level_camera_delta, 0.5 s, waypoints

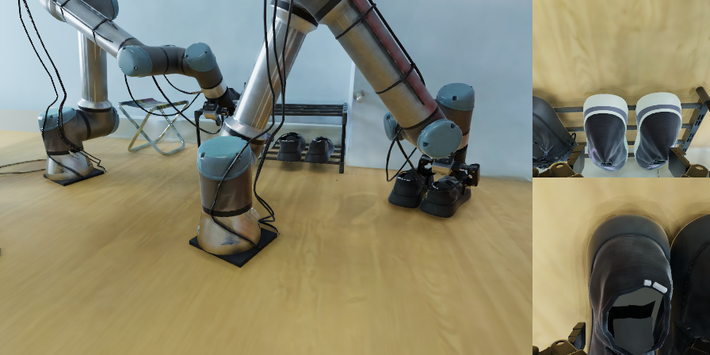R 516 376 834, 28 90 34, -77 0 64, 88. L -126 247 1113, 19 77 62, -95 -1 30, 87. Camera 426, 0 38 93, 100 1 0

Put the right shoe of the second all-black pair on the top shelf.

R503504503500500500460 L500500500500500500501
